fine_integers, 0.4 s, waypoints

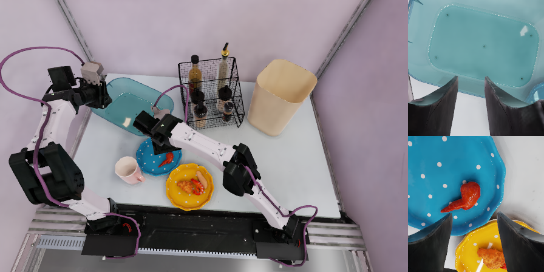R 280 132 98, 45 10 -89, 27 -96 3, 53. L 431 386 206, 78 -20 -59, -24 -97 1, 30. Camera -114 -8 864, 51 0 -86, 4 -100 2
28046,13214,9798,-29889,-4148,-7309,5263,43115,38566,20650,26792,-3275,13641,3028

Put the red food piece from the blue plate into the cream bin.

27770,13686,8968,-29793,-4155,-7185,5388,43121,38552,20628,26799,-3255,13632,2944
